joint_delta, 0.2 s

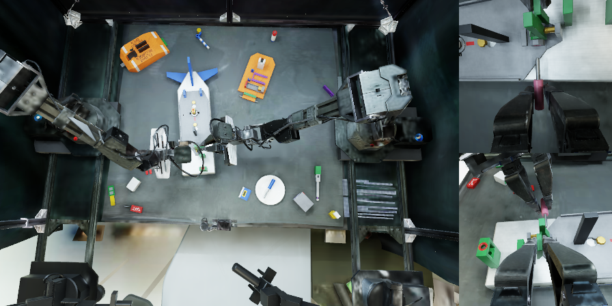R joints 6 22 31 -2 -30 5, -71 73 85, -13 90 -41, 99 11 -7, 5. L joints -32 2 44 41 44 -64, -73 164 56, 32 -35 -88, -95 -11 -30, 10. Camera -248 -16 963, 18 0 -98, 3 -100 0

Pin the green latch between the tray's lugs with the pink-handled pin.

R501502500501492498495 L506509491501498505490
